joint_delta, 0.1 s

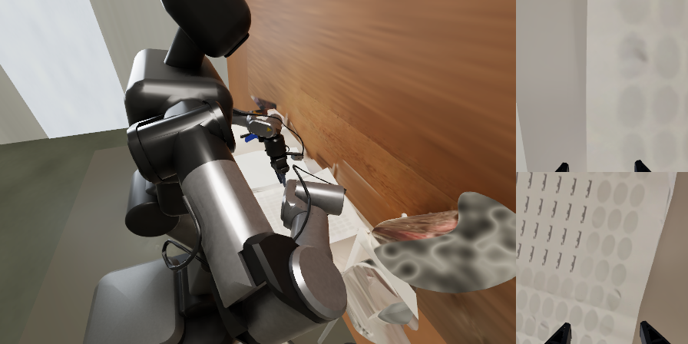R joints -20 -75 41 -131 125 -54 139, 280 -173 138, 23 36 -91, 22 -93 -31, 38. L joints -25 41 -36 -97 -131 -69 -129, 354 157 34, 17 -25 -95, 1 -97 26, 35. Camera 0 -574 752, 24 74 -63, 95 -31 0

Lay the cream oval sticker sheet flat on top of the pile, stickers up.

R500500500500500500500501 L501497498508499507505499
